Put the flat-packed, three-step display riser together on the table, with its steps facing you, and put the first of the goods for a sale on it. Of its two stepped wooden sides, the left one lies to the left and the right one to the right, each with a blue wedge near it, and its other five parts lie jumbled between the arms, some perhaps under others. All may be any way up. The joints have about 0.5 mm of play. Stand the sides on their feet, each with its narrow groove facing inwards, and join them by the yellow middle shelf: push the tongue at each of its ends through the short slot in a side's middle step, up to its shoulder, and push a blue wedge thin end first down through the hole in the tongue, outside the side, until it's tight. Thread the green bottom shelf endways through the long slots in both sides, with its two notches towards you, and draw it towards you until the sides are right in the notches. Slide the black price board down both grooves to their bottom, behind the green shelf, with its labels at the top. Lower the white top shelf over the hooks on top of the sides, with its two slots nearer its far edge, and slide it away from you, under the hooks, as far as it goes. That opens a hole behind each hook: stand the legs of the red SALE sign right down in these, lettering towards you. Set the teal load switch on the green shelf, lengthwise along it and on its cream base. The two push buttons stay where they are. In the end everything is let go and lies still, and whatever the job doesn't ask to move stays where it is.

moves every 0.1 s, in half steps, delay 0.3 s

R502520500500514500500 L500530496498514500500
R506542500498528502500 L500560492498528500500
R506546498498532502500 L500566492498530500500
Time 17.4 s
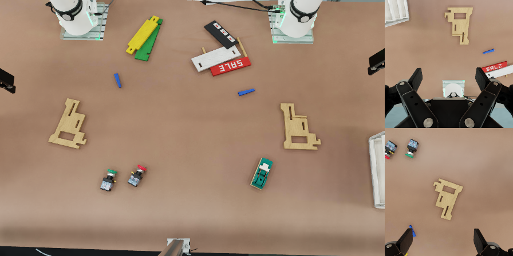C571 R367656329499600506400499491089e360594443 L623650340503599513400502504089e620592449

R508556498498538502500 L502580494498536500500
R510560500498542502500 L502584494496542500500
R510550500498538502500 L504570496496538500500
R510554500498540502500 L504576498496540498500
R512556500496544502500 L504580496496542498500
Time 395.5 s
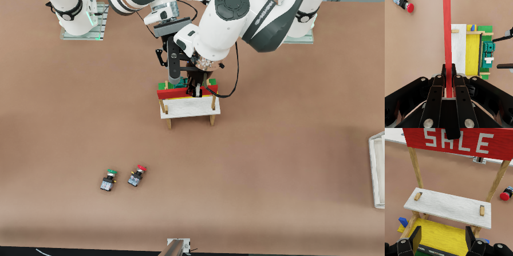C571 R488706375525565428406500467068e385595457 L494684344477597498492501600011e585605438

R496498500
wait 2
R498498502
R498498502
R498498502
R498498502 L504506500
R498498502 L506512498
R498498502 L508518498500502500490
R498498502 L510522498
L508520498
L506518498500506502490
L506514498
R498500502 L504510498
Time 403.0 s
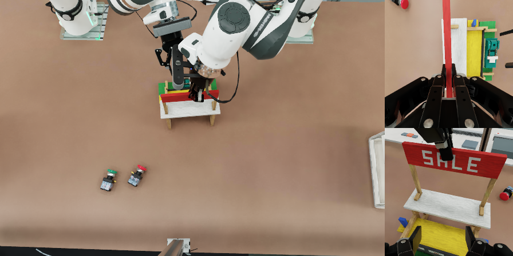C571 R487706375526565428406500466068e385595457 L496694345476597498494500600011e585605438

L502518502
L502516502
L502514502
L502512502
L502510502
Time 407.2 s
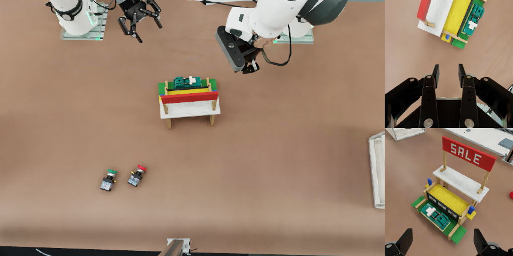C571 R461690403549570449428500430089e341590475 L533683368485598511452483586036e611591457

R488500512 L578508547498472486500
R492500510 L578508549496472488500
R492500508 L580510551494468486500
R492498508 L589512555494464484500
R492496506 L570510543492472488500
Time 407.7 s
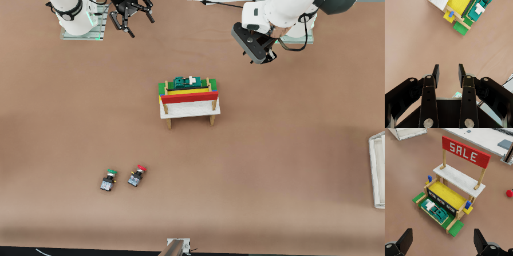C571 R455688406550570449429500429089e331593480 L545684377489599512437484576036e621589465

R494494504 L570512545490472490500
R496496502 L574514545488470488500
Re488504492 L576518547486466488500
Re492502490 L562514537486474490500
L556512531486476492500
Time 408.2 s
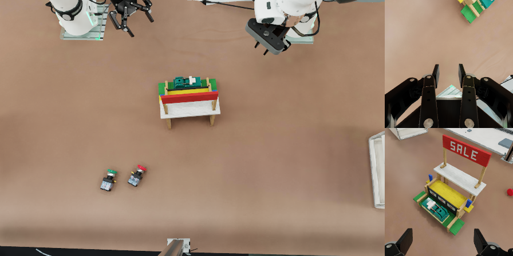C571 R455688407551570450429500429089e329594480 L557686386493599511424488564036e630590474

L550510526486478492500
R502498496 L546510520486480492500
R502498496 L542508516486482494500
R502498496 L536506512488484494500
R502498496 L532504508488486494500
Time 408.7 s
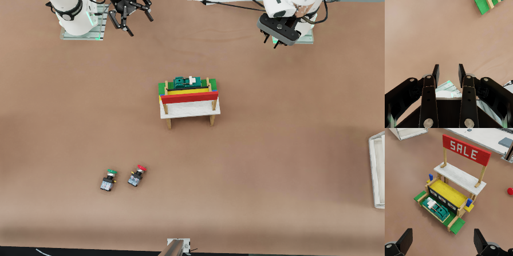C571 R454688408551570450429501429089e328594479 L566689394497600507415493553036e637592484

R502498496 L530502506488488494500
R502498496 L528502504488488494500
R502498496 L528502504488488494500
R504498498 L526502502488490496500
R504498498 L522500498490492496500
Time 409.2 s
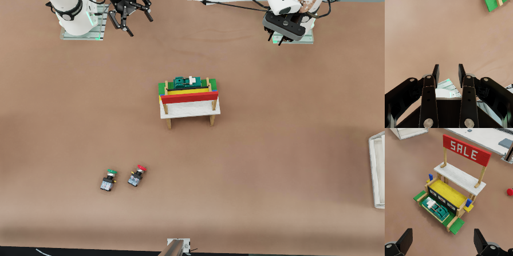C571 R454688407551570450430500429089e328594479 L570690398498600505412496547036e640593489

R504498498e498500492 L518498494490494496500
Re498500492 L516496492490494496500
L514496490490496496500
L512496490490496496500
L510496494492498498500
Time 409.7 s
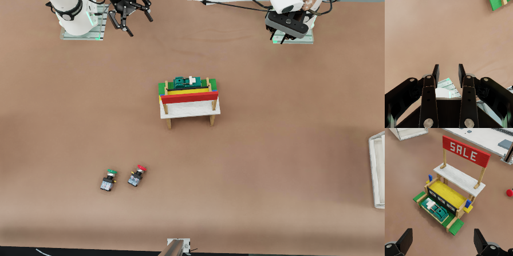C571 R454688407551570449430500429089e328594479 L572691400499600504410497544036e642595493

L506498498
hold
hold
hold
hold
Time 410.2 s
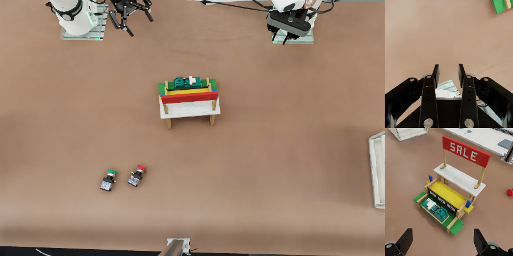C571 R454688407551570449429500429089e327594478 L574691399501600500410500543036e643595494

hold
hold
hold
hold
hold
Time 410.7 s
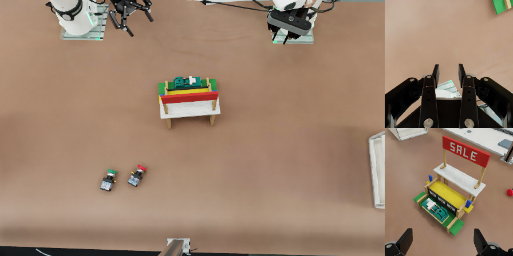C571 R454688407551570449429500429089e327594478 L574691399500600499410501543036e643596495

hold
hold
hold
hold
hold
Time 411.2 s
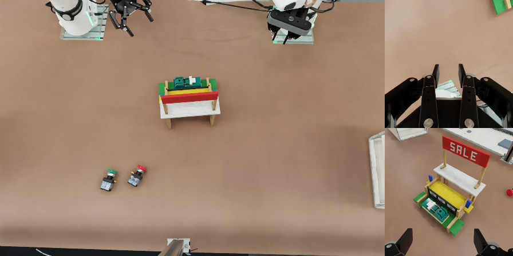C571 R454688407551570449429500429089e327594478 L574691399500600499410501543036e643596495

hold
hold
hold
hold
hold
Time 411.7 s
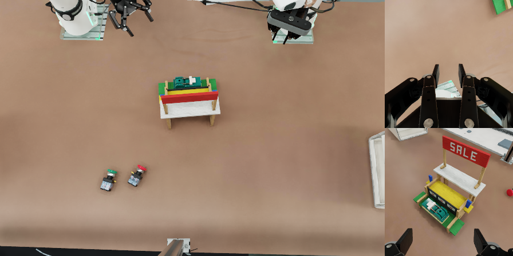C571 R454688407551570449429500429089e327594478 L574691399500600499410501543036e643596495

done
